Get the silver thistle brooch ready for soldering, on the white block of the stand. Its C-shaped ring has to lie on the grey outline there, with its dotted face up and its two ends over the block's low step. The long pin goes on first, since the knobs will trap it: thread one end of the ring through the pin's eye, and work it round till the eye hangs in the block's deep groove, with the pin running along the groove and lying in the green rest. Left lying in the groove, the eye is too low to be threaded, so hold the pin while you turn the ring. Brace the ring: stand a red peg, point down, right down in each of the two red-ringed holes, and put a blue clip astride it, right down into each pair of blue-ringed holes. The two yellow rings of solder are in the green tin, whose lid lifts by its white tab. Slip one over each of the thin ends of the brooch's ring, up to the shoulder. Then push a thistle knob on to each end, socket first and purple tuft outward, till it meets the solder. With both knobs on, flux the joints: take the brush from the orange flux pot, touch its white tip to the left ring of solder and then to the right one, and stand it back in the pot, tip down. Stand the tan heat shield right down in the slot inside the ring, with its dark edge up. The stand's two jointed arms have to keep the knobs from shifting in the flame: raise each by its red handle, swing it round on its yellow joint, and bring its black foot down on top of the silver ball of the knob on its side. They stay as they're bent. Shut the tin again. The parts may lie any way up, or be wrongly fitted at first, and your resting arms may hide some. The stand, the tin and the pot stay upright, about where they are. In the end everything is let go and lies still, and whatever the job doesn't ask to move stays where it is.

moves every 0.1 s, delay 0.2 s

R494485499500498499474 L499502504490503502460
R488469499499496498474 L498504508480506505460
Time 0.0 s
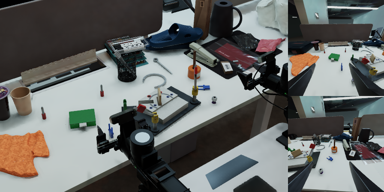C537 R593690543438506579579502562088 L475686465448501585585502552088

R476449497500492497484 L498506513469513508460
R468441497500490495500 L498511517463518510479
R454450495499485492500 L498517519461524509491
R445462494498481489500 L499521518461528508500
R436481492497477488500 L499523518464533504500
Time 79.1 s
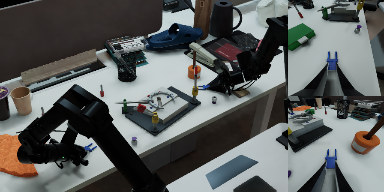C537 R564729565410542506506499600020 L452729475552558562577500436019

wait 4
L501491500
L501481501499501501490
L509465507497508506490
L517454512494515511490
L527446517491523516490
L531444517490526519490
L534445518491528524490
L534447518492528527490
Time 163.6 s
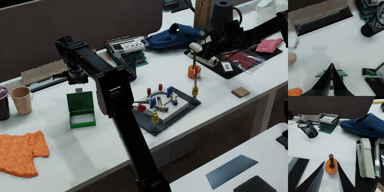C537 R554704592427552544557510581029 L439705538491584554598499519000

R491517503 L501498486500500501500
R494508503 L501492482499500501500
R497502502 L501493482498500500500
L502496479496500500500
L504498476495500500500
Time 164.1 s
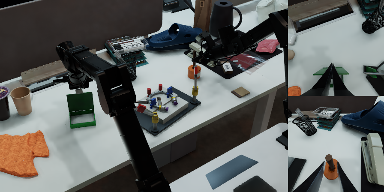C537 R552711592427554542557512582029 L440705533490584554598499519000

L506502466492500499500
L507506457490500499500
L506515454488500498500
L506521456487500498500
L505531463487501498500
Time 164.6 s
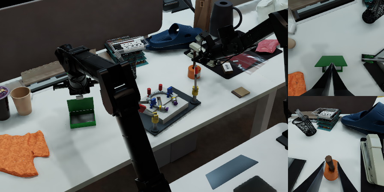C537 R551710593428554543557512581029 L443705518492589545598499520000

L505536467486501499500
L503534477488500499500
L501530485491500499500
L500527491493500499500
L500525493493501499500
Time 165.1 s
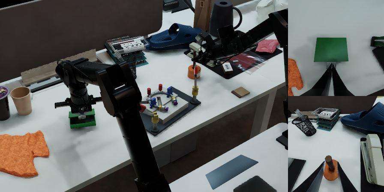C537 R552711593428554543557512581029 L445719506495595529598499520000

L499515495495500500500
L499508496497500500500
L499503497
L500503498
L500503498
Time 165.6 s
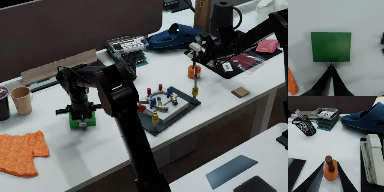C537 R551711593428554543557512581029 L445724505496597525598499520000

L500503497
L500503498
L500502498
L500502498
L500502498
L501502499
L501502499
L500501498
L500501498
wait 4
R501500500500500500476 L502489498500501500528
R501500500500500500476 L504478496500501500528
R500500500500500500488 L520469500503509498520
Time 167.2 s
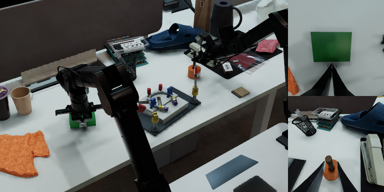C537 R551711593428554543557512581018 L446724504496597523598499519007

R500500500500500500495 L534462508507516497500
R500500500500500500495 L551461513510522494500
R500500500500500500495 L559464512510525492500
R500491501 L559464511510526492500
R500482503 L558464510511525492500
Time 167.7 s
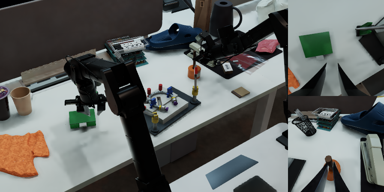C537 R551711593428554543557512581011 L462711505509596528600492495027

R500475504 L546470508510520494500
R500472504 L535474508509515495500
R500474501 L518484506506508497500
R500475499 L507489504504503498500
R494475486500500499490 L502490504504501499500
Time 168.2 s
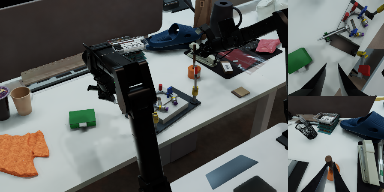C537 R551702594428554543557512581011 L481702507526592531593485467027

R487474474501500498490 L502491505504501499500
R477477457502500497490 L502491505504501500500
R473482448502502496490 L502492505504501499500
R471488443502503496490 L501493504503500500500
R472489444503504497490 L500495503
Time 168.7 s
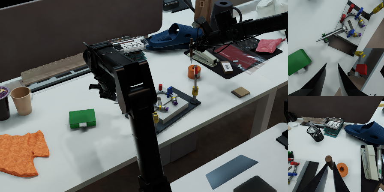C537 R543691580430555544557507582011 L481701507526591532593485466027

R473492445504505499490 L500497502
R473494445505505500490
R471495446505505502490
R471495447505505504490
R471498447506506505490
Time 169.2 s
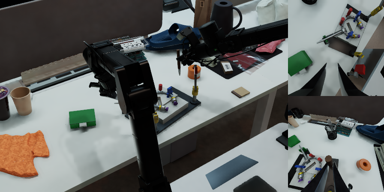C537 R528688551432554549559500581011 L481700508526591533593486466027

R471502448506506506490
R475511457504505506490
R480516467503505506490
R490519483502504504490
R496519493502503503490
